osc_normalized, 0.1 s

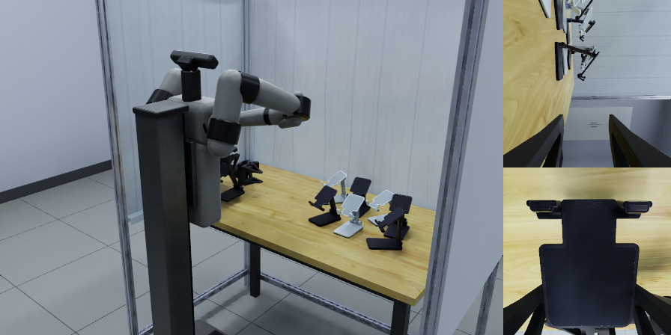R 275 134 149, 21 1 -98, -1 100 1, 67. L 414 75 87, 10 -100 1, -1 1 100, 38. Camera -1053 -1133 821, 71 61 -34, 65 -76 0

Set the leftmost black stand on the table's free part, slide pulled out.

[-0.001, 0.010, -0.007, 0.000, 0.000, 0.000, -0.15, 0.000, 0.000, 0.000, 0.000, 0.000, 0.000, 0.15]
